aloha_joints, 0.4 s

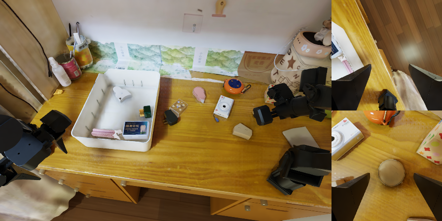R joints -61 66 25 -23 -17 -31, 239 -390 34, 44 22 -87, 43 -90 -1, 82. L joints -49 58 56 -72 0 0, -80 229 164, -11 -24 -97, -91 42 0, 70. Camera -186 -62 566, 59 8 -81, 13 -99 0
[-0.847, 1.012, 0.969, -1.265, -0.008, -0.004, 0.81, -1.067, 1.159, 0.429, -0.408, -0.292, -0.538, 0.95]

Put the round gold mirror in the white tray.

[-0.847, 1.012, 0.969, -1.265, -0.008, -0.004, 0.82, -1.033, 1.264, 0.399, -0.261, -0.277, -0.502, 0.47]
